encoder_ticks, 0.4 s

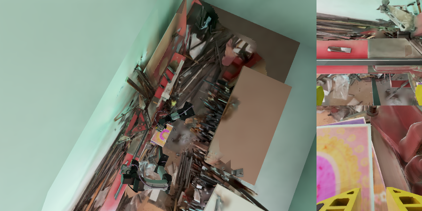R joints 48 95 22 36 -24 -21, 185 -6 117, 18 82 -55, 98 -18 6, 25. L joints 12 78 99 -84 5 10, 277 356 395, 45 0 -89, 2 -100 0, 94. Camera 237 -117 1578, 4 -8 -100, -90 -43 0
2591,3133,2295,2463,1770,1804,25,2189,2938,3170,1092,2109,2165,94

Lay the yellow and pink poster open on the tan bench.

2585,3160,2294,2441,1753,1807,25,2189,2938,3170,1092,2109,2165,94
